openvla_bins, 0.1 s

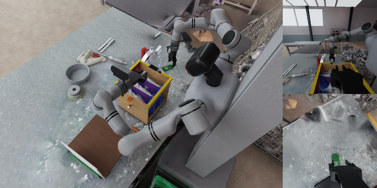R 218 -228 1388, -1 57 82, 34 77 -54, 56. L 10 -110 1011, 55 -44 71, 81 49 -33, 25. Camera 1090, 0 -56 -83

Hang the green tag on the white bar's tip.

128 126 129 129 126 125 227 128 128 128 128 128 128 103
